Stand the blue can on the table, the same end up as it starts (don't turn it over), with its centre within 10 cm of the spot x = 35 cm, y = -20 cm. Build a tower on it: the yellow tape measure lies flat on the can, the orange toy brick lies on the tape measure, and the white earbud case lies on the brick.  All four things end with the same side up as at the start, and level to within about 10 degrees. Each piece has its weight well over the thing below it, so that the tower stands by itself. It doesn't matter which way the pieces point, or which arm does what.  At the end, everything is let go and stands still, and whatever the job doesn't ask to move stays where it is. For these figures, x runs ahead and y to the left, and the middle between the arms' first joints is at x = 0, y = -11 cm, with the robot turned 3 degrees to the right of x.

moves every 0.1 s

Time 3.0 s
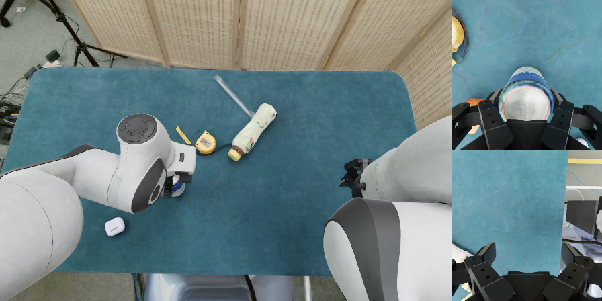C568 R560638273501600501499501400085e554555154 L461694303500600499496499400060e437551223

L500494501500500500460
L501486501
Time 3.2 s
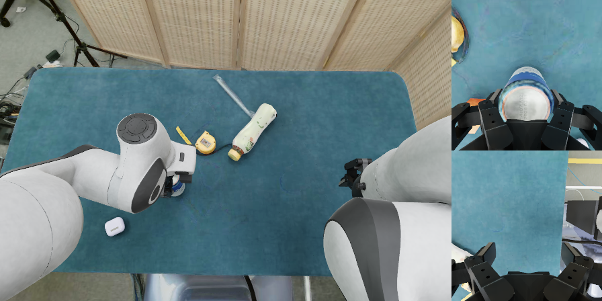C568 R560638273501600501499501400085e554555154 L461693303500600499496499400060e437551222

L513478495
L526474489
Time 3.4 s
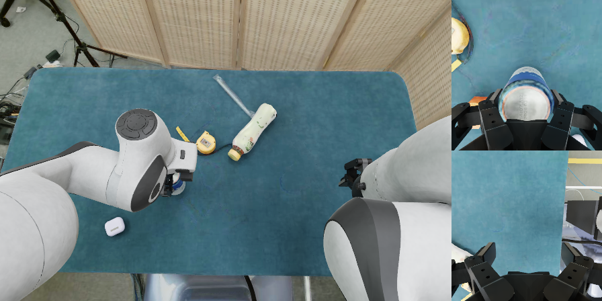C568 R560638273501600501499501400085e554555154 L464688302499600500496500400060e437550219

L547481481
L556486478
